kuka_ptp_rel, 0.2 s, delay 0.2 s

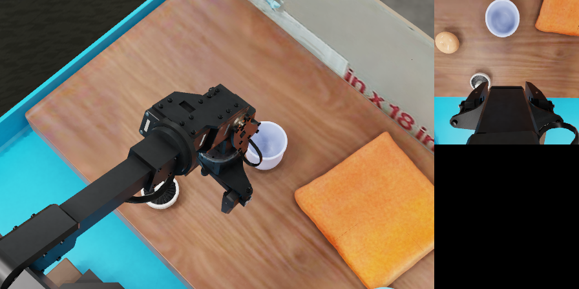R joints 3 -12 37 1 69 5, 214 14 99, -8 2 -100, -3 -100 -1, 56. Camera 9 -188 840, 30 28 -91, 69 -73 0

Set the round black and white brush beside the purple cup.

PTP_REL {A1 4.70, A2 -0.08, A3 1.87, A4 -0.28, A5 -2.29, A6 5.15}
